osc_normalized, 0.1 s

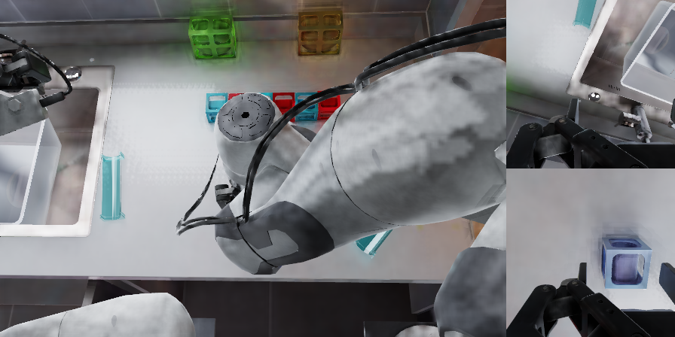R 272 52 62, 0 0 -100, -16 99 0, 71. L 349 402 314, 27 11 -96, -39 92 0, 88. Camera -2 2 912, 37 7 -92, 2 -100 -7

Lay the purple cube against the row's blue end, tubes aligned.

[0.000, 0.002, 0.002, 0.000, 0.000, 0.000, -0.59, 0.000, 0.000, 0.000, 0.000, 0.000, 0.000, -1.00]
